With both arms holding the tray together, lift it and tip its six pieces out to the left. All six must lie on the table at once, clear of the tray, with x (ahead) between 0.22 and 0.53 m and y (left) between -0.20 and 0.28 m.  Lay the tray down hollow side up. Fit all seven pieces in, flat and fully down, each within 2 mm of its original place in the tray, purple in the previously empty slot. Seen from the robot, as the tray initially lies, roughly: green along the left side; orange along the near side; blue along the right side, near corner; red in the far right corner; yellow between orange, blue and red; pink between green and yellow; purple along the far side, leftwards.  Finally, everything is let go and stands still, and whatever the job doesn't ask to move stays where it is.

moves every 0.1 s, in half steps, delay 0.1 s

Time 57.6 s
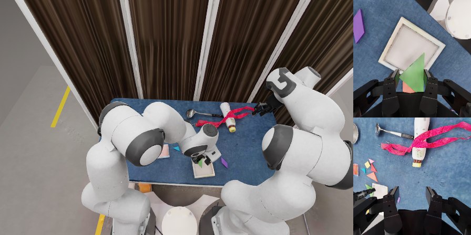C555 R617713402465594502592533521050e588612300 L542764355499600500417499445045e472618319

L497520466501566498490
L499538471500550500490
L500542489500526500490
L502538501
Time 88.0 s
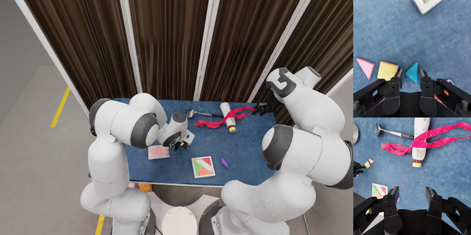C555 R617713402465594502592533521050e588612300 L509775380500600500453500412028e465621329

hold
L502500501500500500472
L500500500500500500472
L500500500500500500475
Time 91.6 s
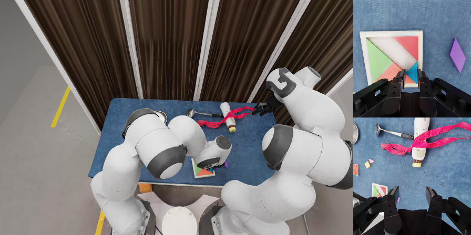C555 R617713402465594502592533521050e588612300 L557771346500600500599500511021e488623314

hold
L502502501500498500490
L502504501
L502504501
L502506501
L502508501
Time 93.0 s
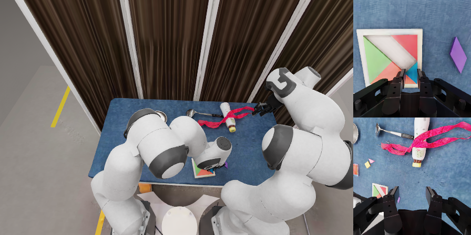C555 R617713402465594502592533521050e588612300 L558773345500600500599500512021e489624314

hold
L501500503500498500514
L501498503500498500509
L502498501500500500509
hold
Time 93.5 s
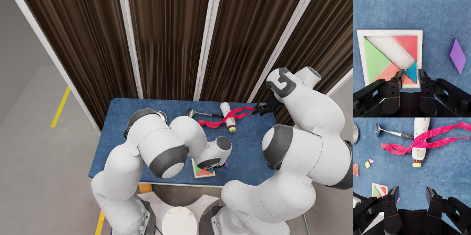C555 R617713402465594502592533521050e588612300 L558773345500600500599500513029e489624314

hold
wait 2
L497478501
L497458503
L469446528500518500510
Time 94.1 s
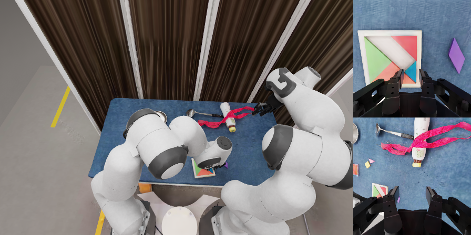C555 R617713402465594502592533521050e588612300 L558770346500600500599500513030e488622314

L443454552500534500510
L423480574498538499508
L424496572498540499500
L429504565498542499500
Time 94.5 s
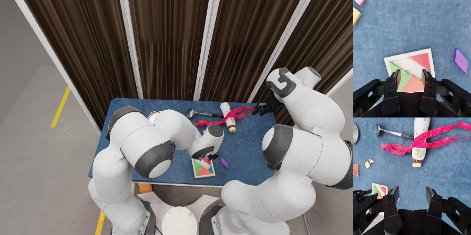C555 R617713402465594502592533521050e588612300 L548762356500600501600500492040e479618312

L429500570498542499500
L428498572500542500500
L428500572500544500500
L428500572501544498500
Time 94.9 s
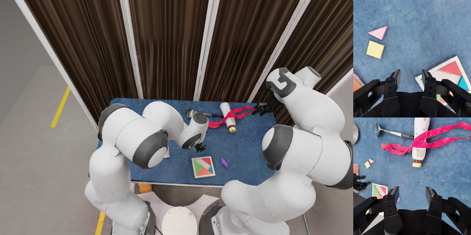C555 R617713402465594502592533521050e588612300 L532763372499600500592501460041e474617317

L427502575499542497500
L441520562498534499500
L459538546498526499500
L485544520500514500500
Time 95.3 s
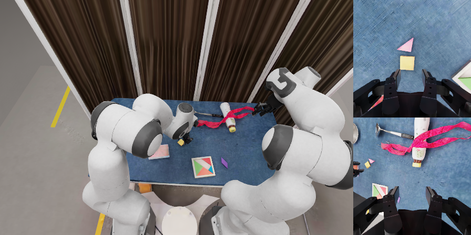C555 R617713402465594502592533521050e588612300 L515765387500600499574500433041e469619323

L496536509
L502516501
L504502502
hold
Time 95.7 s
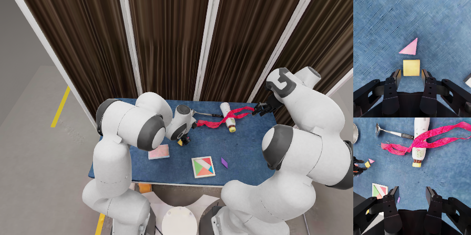C555 R617713402465594502592533521050e588612300 L514771389500600499571500430041e470622328

hold
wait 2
L503506499
L504512502
L504518502
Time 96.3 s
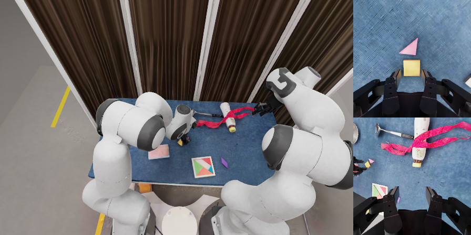C555 R617713402465594502592533521050e588612300 L514771389500600500571500430041e470622328

L502518505
L501514503
L501512503
L502508501
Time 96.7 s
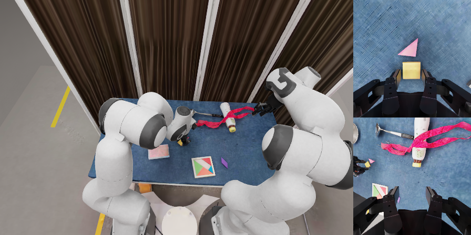C555 R617713402465594502592533521050e588612300 L514774389500600500571500430041e471624330

L501504503
hold
hold
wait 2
L500500500500500500460
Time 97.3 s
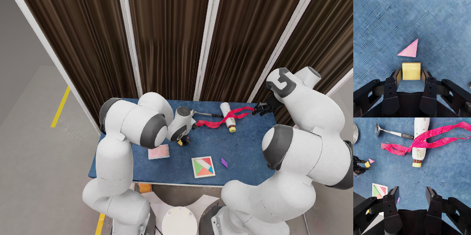C555 R617713402465594502592533521050e588612300 L515775389500600500571500430041e471624331

L500500500500500500460
L500500500500500500462
L500500500500500500469
L500500500500500500469
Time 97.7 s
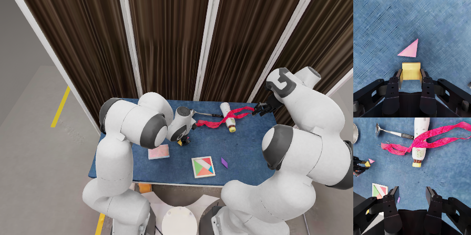C555 R617713402465594502592533521050e588612300 L515775389500600500571500430031e471624331

L500500500500500500469
L501478498
L501458498
L525436472500498500490
L549434445498496499490
L575464417498494499490
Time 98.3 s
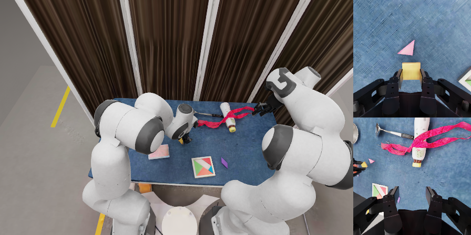C555 R617713402465594502592533521050e588612300 L518766387500600500572500430031e470620324

L581490413498492499490
L581506413500492500490
L583502418500492500490
L581498417500492500490
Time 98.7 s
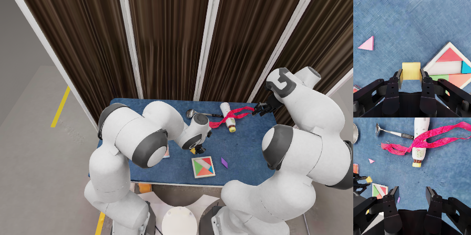C555 R617713402465594502592533521050e588612300 L535763368500600500575500434031e474618317

L581500417500492500490
L564522436500494500490
L549540451500496500490
L520546483
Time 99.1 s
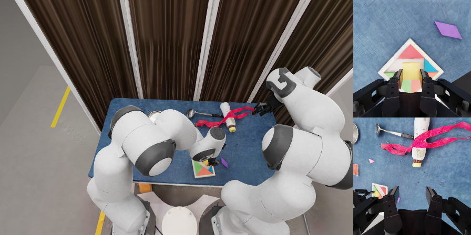C555 R617713402465594502592533521050e588612300 L551766352500600499578500438031e480619314

L507536499
L499512506
hold
L501496498
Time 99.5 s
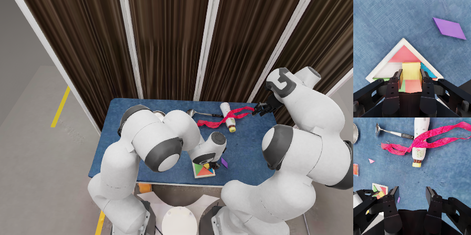C555 R617713402465594502592533521050e588612300 L552772351500600499579500439031e485623318

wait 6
L501502498
L503504499
L502506501
L502506501
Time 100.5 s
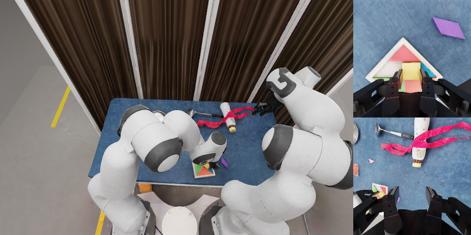C555 R617713402465594502592533521050e588612300 L553772350500600500579500439031e485622318

L502508501
L502510501
L504508502
L504504502
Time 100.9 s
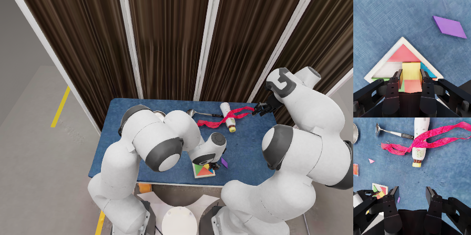C555 R617713402465594502592533521050e588612300 L552773350500600499579499439031e485623318

L506500502
L504502500
hold
hold
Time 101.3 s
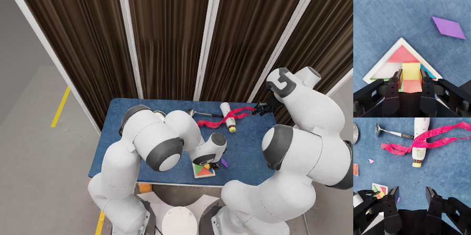C555 R617713402465594502592533521050e588612300 L553773350500600499579499439031e486623318

hold
hold
hold
hold
hold
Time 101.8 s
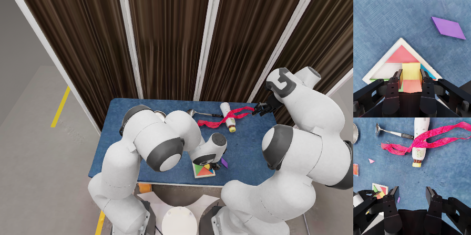C555 R617713402465594502592533521050e588612300 L553773350500600500579500439031e486623318

hold
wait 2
L500498500500500500514
L500498500500500500509
L500498500500500500509
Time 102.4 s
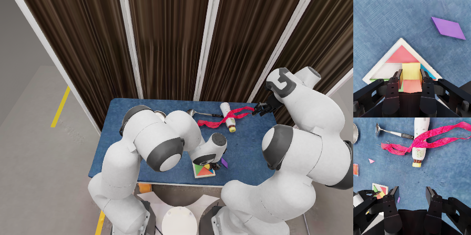C555 R617713402465594502592533521050e588612300 L553773350500600500579500439034e486624318

hold
hold
hold
L497478501
L497458501
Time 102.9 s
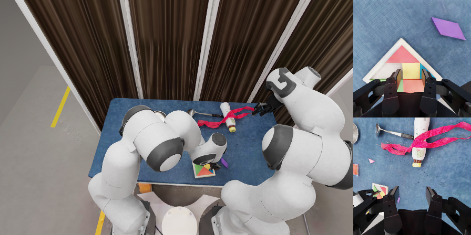C555 R617713402465594502592533521050e588612300 L553773350500600500579500439040e485623318

L479446528500518500490
L459452554500536500490
L445478579498544499493
L445496579498548499500
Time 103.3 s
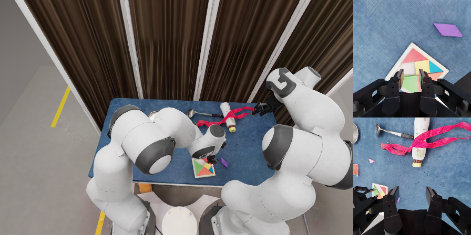C555 R617713402465594502592533521050e588612300 L548763359500600501566501425030e478619316

L452506573498548499500
L452504577498548499500
L448500580500548500500
L448500580500548500500
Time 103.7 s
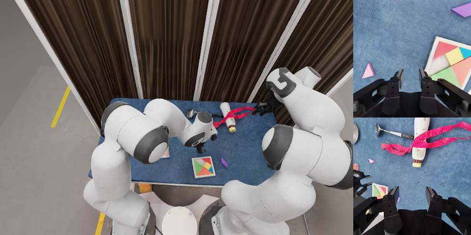C555 R617713402465594502592533521050e588612300 L536763375500600500535500406030e473619321

L451502579500548500500
L451506579498548499500
L458522567498538499500
L468536549498530499500
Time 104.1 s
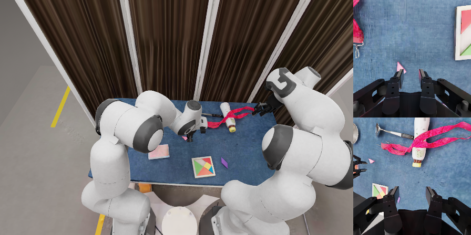C555 R617713402465594502592533521050e588612300 L526763390500600500503500400030e469621327

L491540522500516500500
L501534509
L502516501
L502506501
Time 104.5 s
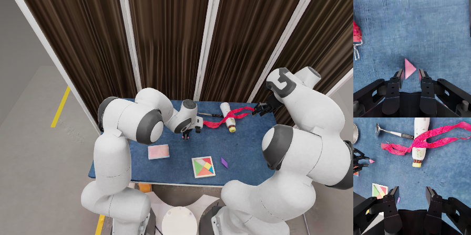C555 R617713402465594502592533521050e588612300 L522770397500600500490500401030e468626334

L500498504
hold
hold
hold
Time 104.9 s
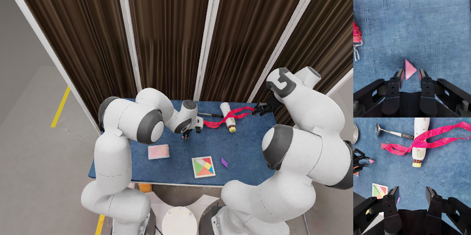C555 R617713402465594502592533521050e588612300 L522771397500600500490500400030e469626335

hold
L500508500500502500500
L500514500
L501518503
L502518505
L501514503
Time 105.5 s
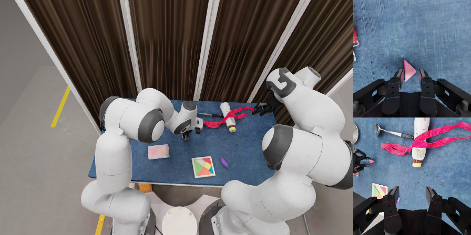C555 R617713402465594502592533521050e588612300 L522773397500600500489500401030e469627336

L502512501
L501506503
hold
hold
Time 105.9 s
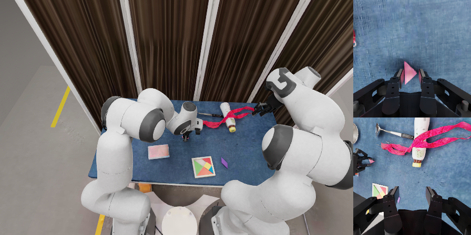C555 R617713402465594502592533521050e588612300 L522775397500600500489500401030e470629337

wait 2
L500500500500502500470
L500500500500502500470
L500498500500500500473
L498500499500500500479
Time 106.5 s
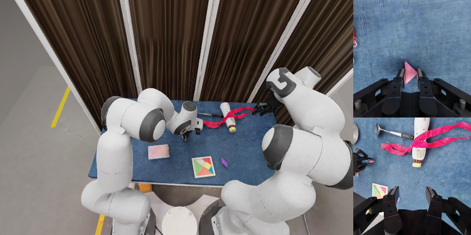C555 R617713402465594502592533521050e588612300 L522775397500600500489500401021e470628337

L498500499500500500479
L499500497500500500479
L501480498
L501460498
L515438469498496499490
L530434441498492499490
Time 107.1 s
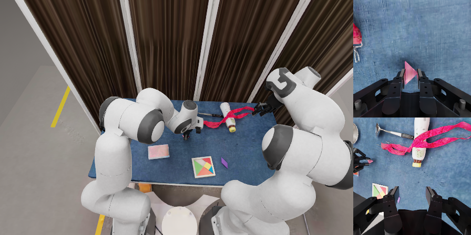C555 R617713402465594502592533521050e588612300 L523769397500600500489500401021e469626334

L547464409500488500490
L550490402499486502490
L554506399498486499490
L553500405501484498490
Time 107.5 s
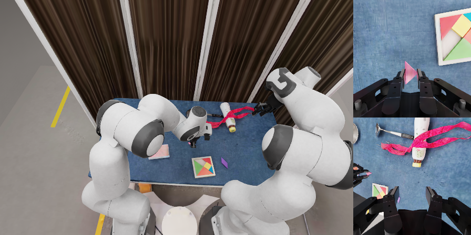C555 R617713402465594502592533521050e588612300 L531763381499600500496500400021e470620324

L552496405502484501490
L552500403500486500490
L542520427500490500490
L528538449500492500490
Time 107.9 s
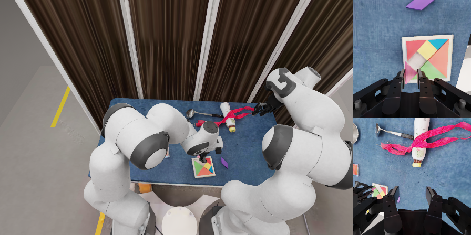C555 R617713402465594502592533521050e588612300 L544764358500600499508499400021e475618317

L513544479
L506536496
L499514506
L501502503
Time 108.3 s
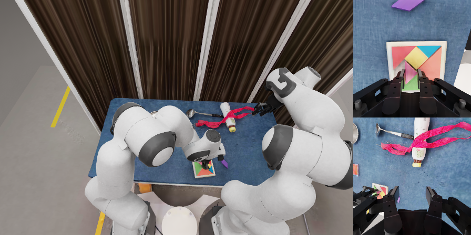C555 R617713402465594502592533521050e588612300 L546771353500600499511499401021e480621320

L503498499
hold
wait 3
L502502501500498500490
L501504503
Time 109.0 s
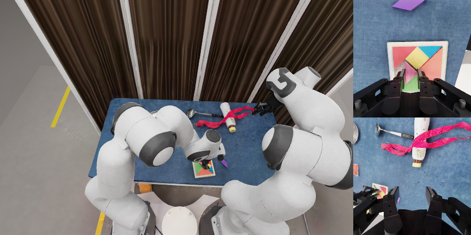C555 R617713402465594502592533521050e588612300 L547771353500600499511499401021e480622321

L501506503
L502506501
L503508499
L504508502
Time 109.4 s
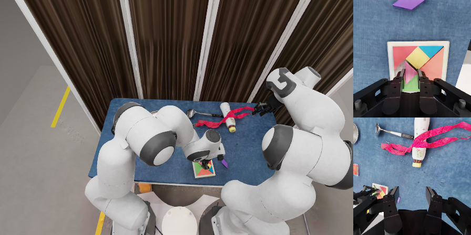C555 R617713402465594502592533521050e588612300 L546772354500600499512499401021e480622321

L504508502
L504504502
L503502497
L503502497
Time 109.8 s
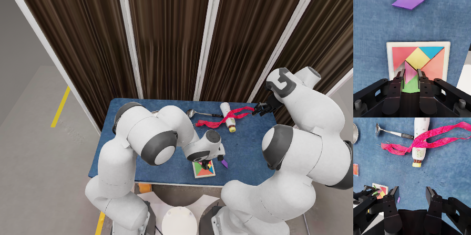C555 R617713402465594502592533521050e588612300 L547773354500600499512499401021e481623322

L503502497
hold
hold
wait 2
L502500501500498500514
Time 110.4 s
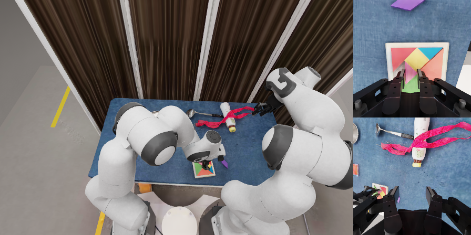C555 R617713402465594502592533521050e588612300 L547773353500600499512499401021e481623322

L502498501500498500509
L502498501500500500509
hold
hold
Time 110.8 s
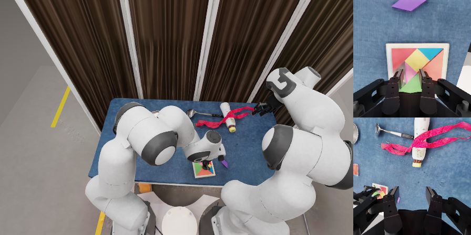C555 R617713402465594502592533521050e588612300 L547773353500600500513500401031e481623322

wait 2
L502476501500502500500
L504454500500504500500
L533446503500530500500
L562456502500556500500
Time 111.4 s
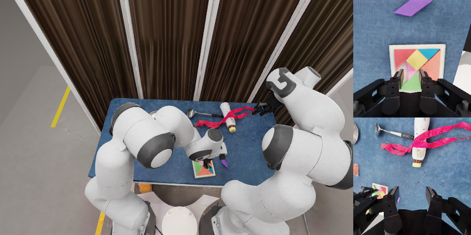C555 R617713402465594502592533521050e588612300 L549767354500600500506500400030e480621319

L584484507497566501500
L584498512499570502500
L583508514500570500500
L585506510498570499500
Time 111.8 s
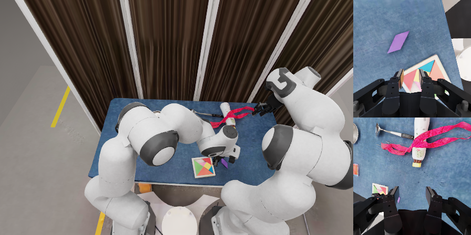C555 R617713402465594502592533521050e588612300 L565763355500600500456500410030e483624323

L570516508499558502500
L560530508499546502500
L531540504500526500500
L512538503500506500500
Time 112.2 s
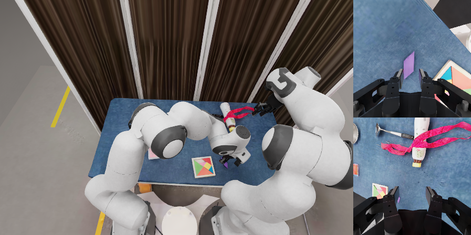C555 R617713402465594502592533521050e588612300 L579767356499600500424499435030e489633330

L498516506
L502502501
L504498500
L502500501
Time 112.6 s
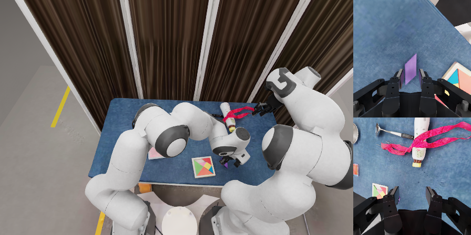C555 R617713402465594502592533521050e588612300 L580771356499600500423499436030e491636332

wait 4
L502506501
L502512501
L502518501
L502518501
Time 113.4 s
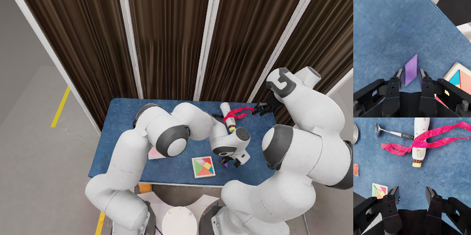C555 R617713402465594502592533521050e588612300 L580772356499600500424499436030e492637333

L502512501
L502508501
L502504501
hold
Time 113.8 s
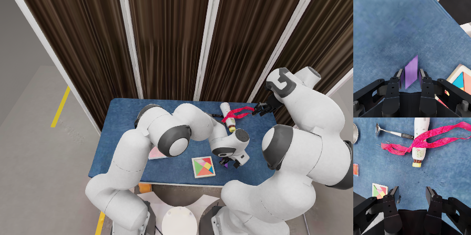C555 R617713402465594502592533521050e588612300 L580775357499600500424499436030e493638334

hold
hold
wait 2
L498500499500502500470
L498498499500502500470
